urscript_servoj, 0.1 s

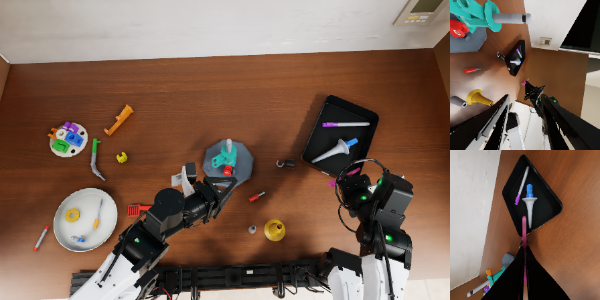R joints -22 37 30 -38 -13 53, 226 -298 159, 72 -4 -69, -65 -37 -66, 4. L joints -40 46 25 2 16 -91, 202 10 221, 49 -81 -31, 27 -20 94, 48. Camera 30 31 903, 37 -2 -93, -5 -100 0
servoj([-0.3814, 0.6504, 0.5254, -0.6693, -0.2271, 0.9208]) # right
rq_move(244) # right
servoj([-0.6997, 0.7960, 0.4339, 0.0351, 0.2846, -1.5928]) # left
rq_move(124) # left

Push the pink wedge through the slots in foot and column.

servoj([-0.2509, 0.4950, 0.4694, -0.5074, -0.4137, 1.1944]) # right
rq_move(255) # right
servoj([-0.5970, 0.8193, 0.5087, 0.1524, 0.6499, -1.5536]) # left
rq_move(125) # left
